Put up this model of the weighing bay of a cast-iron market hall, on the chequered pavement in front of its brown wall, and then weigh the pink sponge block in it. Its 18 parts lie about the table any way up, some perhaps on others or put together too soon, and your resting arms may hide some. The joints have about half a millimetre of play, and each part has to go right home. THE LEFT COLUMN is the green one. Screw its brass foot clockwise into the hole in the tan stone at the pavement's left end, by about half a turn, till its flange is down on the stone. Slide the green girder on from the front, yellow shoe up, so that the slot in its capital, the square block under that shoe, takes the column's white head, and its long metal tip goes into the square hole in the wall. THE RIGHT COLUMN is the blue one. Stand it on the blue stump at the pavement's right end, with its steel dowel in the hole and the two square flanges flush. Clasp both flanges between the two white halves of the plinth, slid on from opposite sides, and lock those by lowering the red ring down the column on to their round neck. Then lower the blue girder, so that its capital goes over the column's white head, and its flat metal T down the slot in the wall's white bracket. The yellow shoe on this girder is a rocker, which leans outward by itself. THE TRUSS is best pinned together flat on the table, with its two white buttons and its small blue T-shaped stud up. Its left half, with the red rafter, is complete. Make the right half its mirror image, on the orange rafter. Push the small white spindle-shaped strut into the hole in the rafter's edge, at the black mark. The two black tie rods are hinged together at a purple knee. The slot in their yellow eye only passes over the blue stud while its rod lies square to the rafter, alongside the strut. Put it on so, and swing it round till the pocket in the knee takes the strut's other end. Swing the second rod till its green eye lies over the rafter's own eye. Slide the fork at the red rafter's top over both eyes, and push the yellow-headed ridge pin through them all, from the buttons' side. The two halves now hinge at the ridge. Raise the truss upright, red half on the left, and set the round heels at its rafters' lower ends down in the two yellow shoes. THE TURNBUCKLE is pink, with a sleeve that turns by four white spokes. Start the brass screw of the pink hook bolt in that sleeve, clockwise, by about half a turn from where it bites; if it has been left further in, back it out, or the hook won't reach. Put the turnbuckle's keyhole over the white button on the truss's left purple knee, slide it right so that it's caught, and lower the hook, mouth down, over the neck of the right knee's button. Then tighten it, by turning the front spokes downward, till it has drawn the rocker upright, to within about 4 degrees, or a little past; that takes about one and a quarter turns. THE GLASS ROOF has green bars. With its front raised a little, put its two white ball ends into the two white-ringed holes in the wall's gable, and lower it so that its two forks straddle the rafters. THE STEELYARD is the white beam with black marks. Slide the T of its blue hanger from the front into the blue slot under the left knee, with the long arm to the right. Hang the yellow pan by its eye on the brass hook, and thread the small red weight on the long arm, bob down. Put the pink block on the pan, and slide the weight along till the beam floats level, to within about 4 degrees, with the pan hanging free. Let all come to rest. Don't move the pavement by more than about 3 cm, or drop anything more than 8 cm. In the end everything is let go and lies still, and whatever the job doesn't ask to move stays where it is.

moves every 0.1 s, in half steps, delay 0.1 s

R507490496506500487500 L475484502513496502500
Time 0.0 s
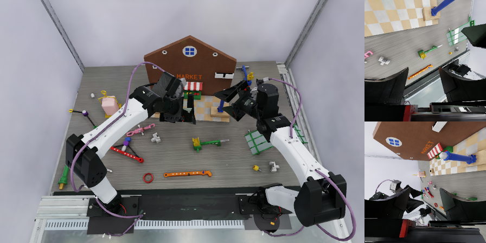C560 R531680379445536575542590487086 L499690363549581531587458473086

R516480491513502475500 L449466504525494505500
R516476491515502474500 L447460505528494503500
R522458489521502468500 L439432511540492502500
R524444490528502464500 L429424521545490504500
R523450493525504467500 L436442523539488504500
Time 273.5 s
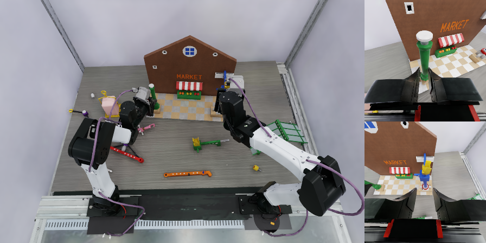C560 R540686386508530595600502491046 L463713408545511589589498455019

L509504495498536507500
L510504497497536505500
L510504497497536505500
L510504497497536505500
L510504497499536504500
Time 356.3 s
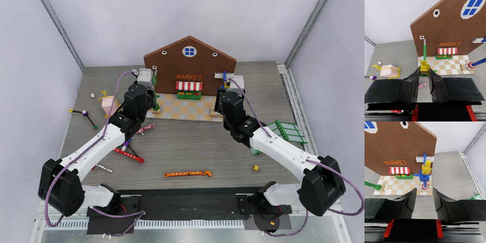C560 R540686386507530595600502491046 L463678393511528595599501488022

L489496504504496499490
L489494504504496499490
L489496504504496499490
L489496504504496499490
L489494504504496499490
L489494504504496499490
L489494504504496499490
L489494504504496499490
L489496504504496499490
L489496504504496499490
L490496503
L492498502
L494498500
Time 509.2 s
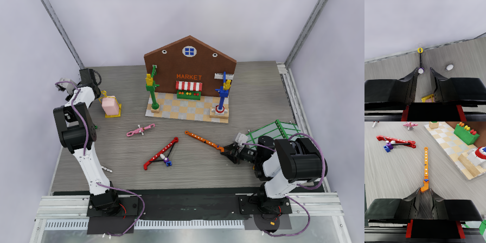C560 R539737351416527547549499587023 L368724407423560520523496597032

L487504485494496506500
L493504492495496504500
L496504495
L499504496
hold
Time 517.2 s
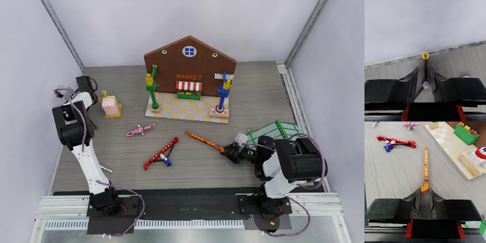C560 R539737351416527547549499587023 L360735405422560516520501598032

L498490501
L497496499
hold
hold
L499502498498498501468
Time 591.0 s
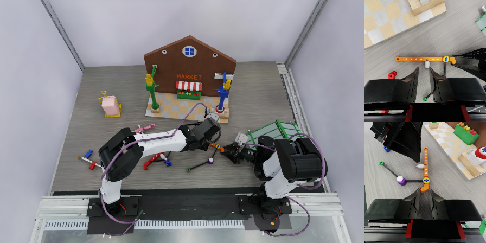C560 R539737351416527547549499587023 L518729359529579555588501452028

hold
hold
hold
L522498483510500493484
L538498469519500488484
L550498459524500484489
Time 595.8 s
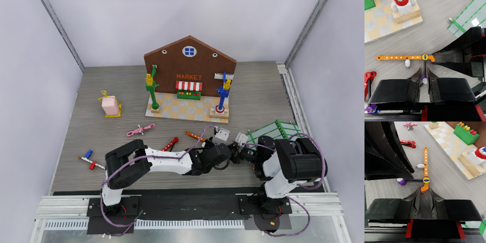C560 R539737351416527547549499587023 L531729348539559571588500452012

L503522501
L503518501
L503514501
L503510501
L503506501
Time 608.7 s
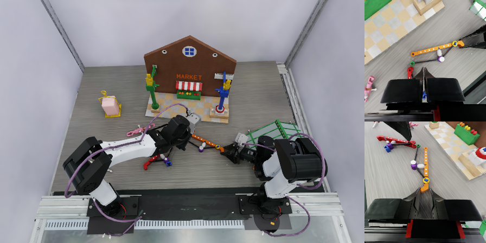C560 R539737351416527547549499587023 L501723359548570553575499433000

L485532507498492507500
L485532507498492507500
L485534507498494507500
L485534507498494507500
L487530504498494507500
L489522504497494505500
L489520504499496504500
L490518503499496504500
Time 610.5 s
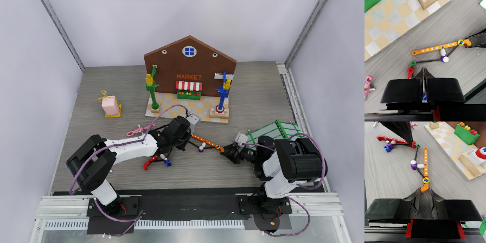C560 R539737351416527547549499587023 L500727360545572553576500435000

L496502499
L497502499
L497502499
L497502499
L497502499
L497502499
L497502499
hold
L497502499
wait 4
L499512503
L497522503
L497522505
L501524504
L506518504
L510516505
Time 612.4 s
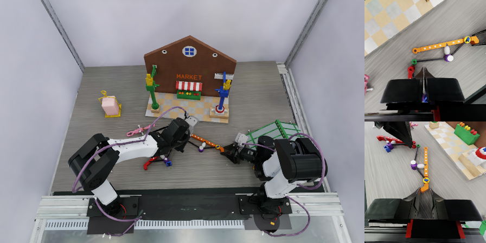C560 R539737351416527547549499587023 L498731360543573553577500436000

L509516503
L510516505
L508516504
L508512504
L508506504
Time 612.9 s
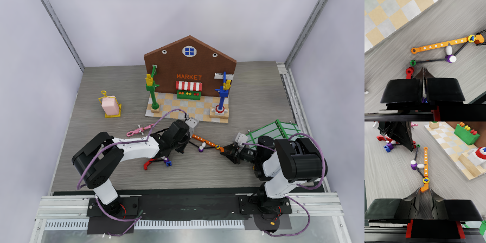C560 R539737351416527547549499587023 L498735360543573553577500436000

L508500504
L508498504
L507498502
L505500503
L505500503
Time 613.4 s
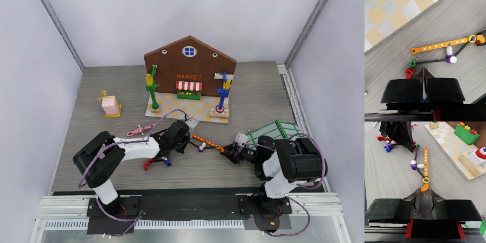C560 R539737351416527547549499587023 L498735360544573553577500436000

L504500501
L504500501
L504500501
L504500501
L504500501
L504500501
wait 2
L504500501
L508500504
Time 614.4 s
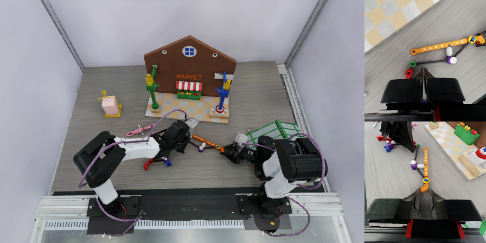C560 R539737351416527547549499587023 L499735361544572553577500436000

L508500506
L509496510
L513490515501504497500
L514490518
L517490522501506497500
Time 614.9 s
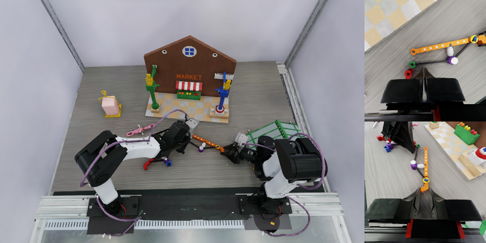C560 R539737351416527547549499587023 L499737361544573553577500436000

L519490519502508499500
L520490517502508499500
L520490517502510499500
L518490515502508499500
L518490515500508500500
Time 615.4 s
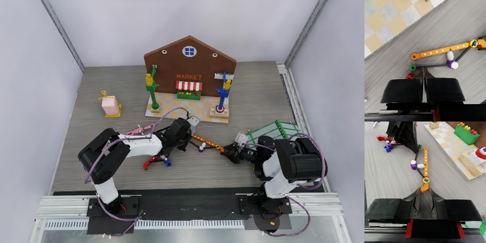C560 R539737351416527547549499587023 L500737364545572553576500435000

L514490512500506500500
L514490510500506500500
L508490506
L508490506
L508490504
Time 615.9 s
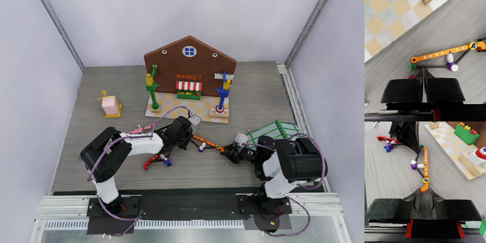C560 R539737351416527547549499587023 L502737365546572552575500434000

L508490504
L508490504
L508490504
L508490504
L508492504
L505494503
hold
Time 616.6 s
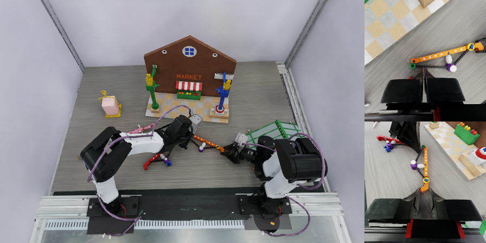C560 R539737351416527547549499587023 L503736366547572552574500433000

hold
hold
L501500502
hold
L501500504
L503500503
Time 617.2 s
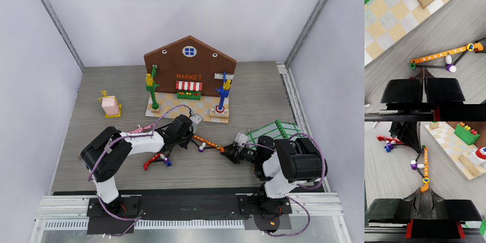C560 R539737351416527547549499587023 L503736366547572551574500432000

L504498505
L504498505
L504498505
L503498503
L503500503
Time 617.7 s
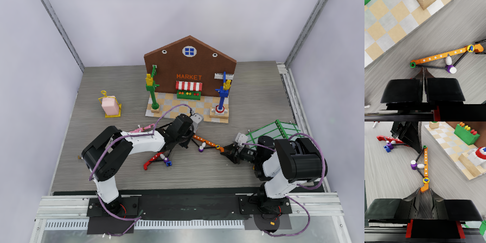C560 R539737351416527547549499587023 L503736366547572551574500432000

L503498503
L503498503
L503498503
hold
hold
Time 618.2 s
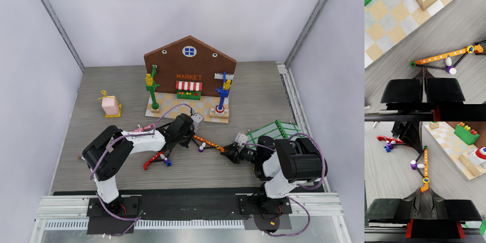C560 R539737351416527547549499587023 L504736367547572551574500432000

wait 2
L495488497502500499521
L491476492502500499521
L484438488500500500518
L478400484
L458398474501502497500
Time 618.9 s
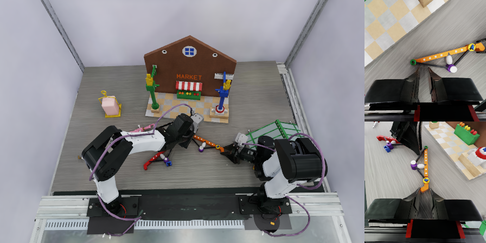C560 R539737351416527547549499587023 L502734366545574550573501432020

L440416465501504497500
L421458452497506503500
L409498439491508511500
L406512431488508514500
L412510434489510512500
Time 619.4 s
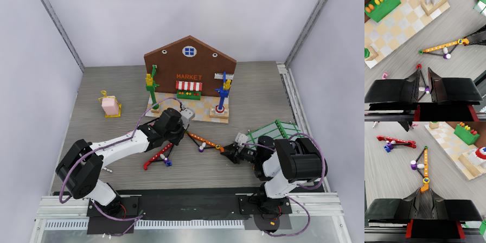C560 R539737351416527547549499587023 L493719362548572551573500431020

L412500434490510509500
L412498436492510507500
L414502435490510507500
L413506431489512510500
L417510430489512510500
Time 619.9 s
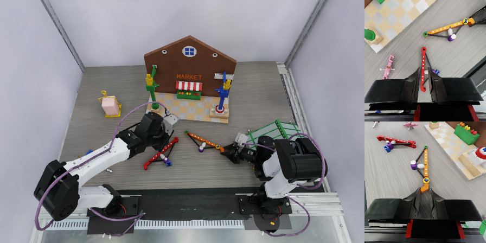C560 R539737351416527547549499587023 L477716353547574548571501429020

L421514431489512510500
L439518442488512508500
L456536453488510508500
L469552462488510508500
L474560464488508508500
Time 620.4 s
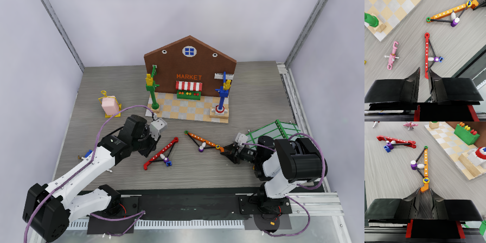C560 R539737351416527547549499587023 L465715347546577544568501427020

L483544472493506504500
L494532483496506501500
L501528489
L504528494
L505530496
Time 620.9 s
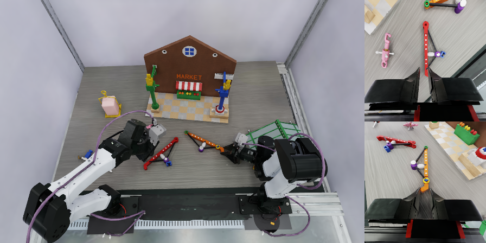C560 R539737351416527547549499587023 L463721344545580540566501425020

L506532498
L508532498
L506526498
L505520496
L504514494
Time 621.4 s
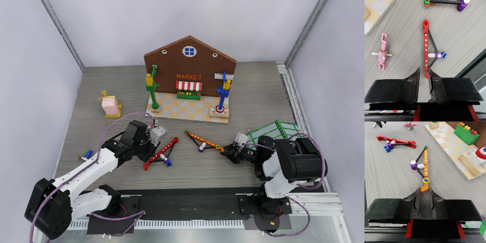C560 R539737351416527547549499587023 L463724345545580540566501425020

L504514492
L501514491
L501516489
L501516489
L501516489
L501516489
L501516489
L501516489
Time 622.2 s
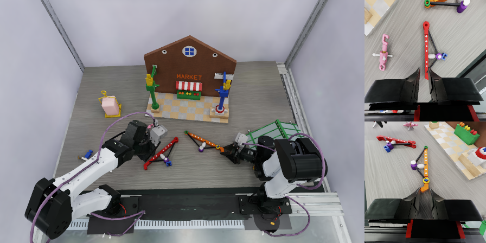C560 R539737351416527547549499587023 L464724345545580540566501425020

L501512491
L503504495
L504498499
L504498499
hold
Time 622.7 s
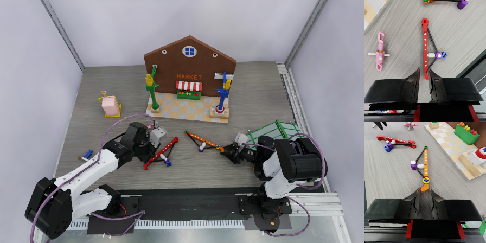C560 R539737351416527547549499587023 L463726344545580539566500424020

hold
L504504499
L506510500501498497500
L507516502
L508518504
L508512504
L506506504
L505500503
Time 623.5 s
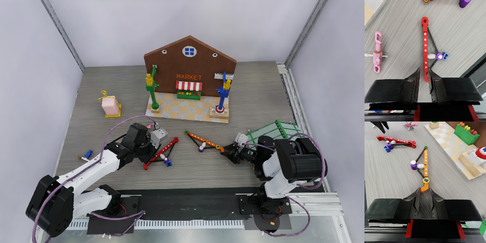C560 R539737351416527547549499587023 L464729344546580540565500424020

hold
hold
hold
L501502497
hold
hold
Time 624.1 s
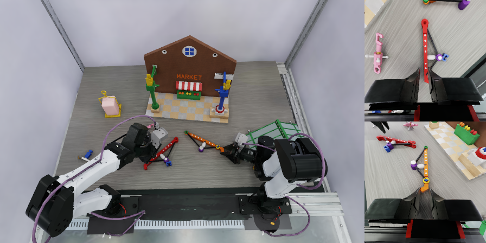C560 R539737351416527547549499587023 L464728345546579540565500424020

hold
L503512501
L506522504
L504522505
L502518508
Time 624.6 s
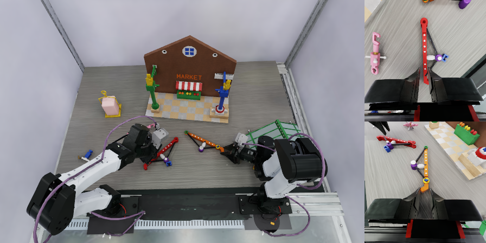C560 R539737351416527547549499587023 L465731344546580539566499424020

L504510511
L504506511
L503510510
L502510508
L502514508
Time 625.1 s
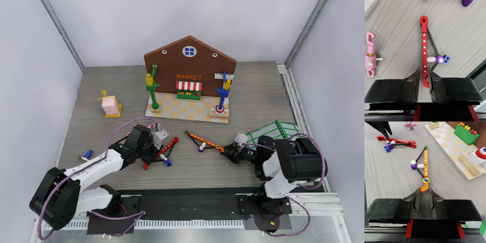C560 R539737351416527547549499587023 L466733345546580539566499425020

L502514508
L502510508
L502504508
L500500506
L499500504
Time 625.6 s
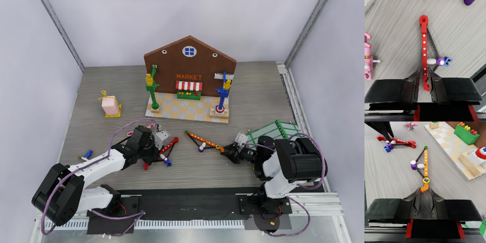C560 R539737351416527547549499587023 L466735346546579539566499425020

L497500503
L497500503
L497500503
L497500503
hold
L497500503
L497500503
hold
L498500501501498502479
L498500501500498500479
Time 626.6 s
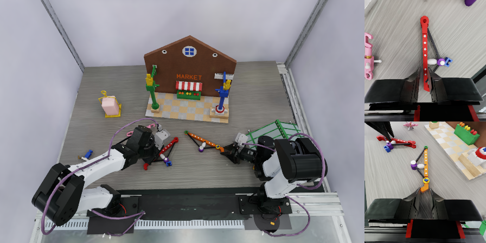C560 R539737351416527547549499587023 L466735346546579540566500425016

L500500500500500500488
L500500500500500500489
L500500500500500500489
hold
L499500511500506500490
L500500519500512500490
L502498527498518501490
L502498533499522503490
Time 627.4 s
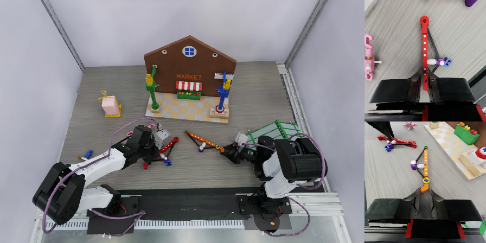C560 R539737351416527547549499587023 L467735347547579539565499424012

L502498531501526502490
L501498529501528502490
L500496527501528502490
L500496525499528503490
L499496517499524503490
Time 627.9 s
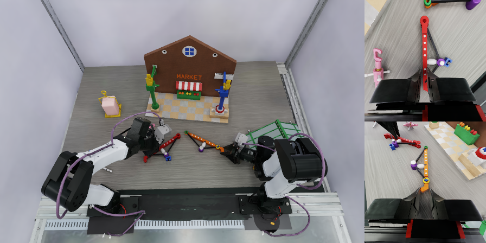C560 R539737351416527547549499587023 L467735354550579534557500418012

L502496512498522501490
L503498510498520501490
L504496507498516501490
L506498504498512501490
L507498502498510501490
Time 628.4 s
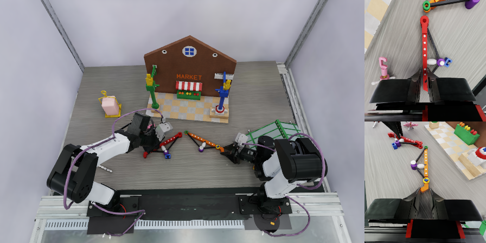C560 R539737351416527547549499587023 L468735357552580530550500413012

L509498503498508501490
L512500505498508501490
L509500503498506501490
L506500500498506501490
L504500499
